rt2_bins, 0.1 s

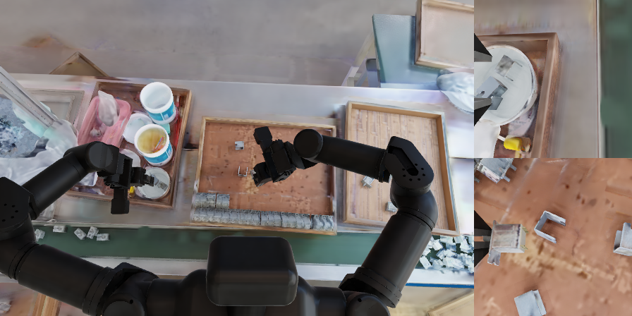R 373 -42 164, -6 25 -97, 36 -90 -25, 5. L 365 354 119, 10 -20 -98, -1 98 -20, 38. Camera 47 19 1227, 36 2 -93, 5 -100 0

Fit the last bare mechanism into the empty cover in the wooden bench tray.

0 127 116 129 127 128 128 255 128 128 128 128 128 128 164
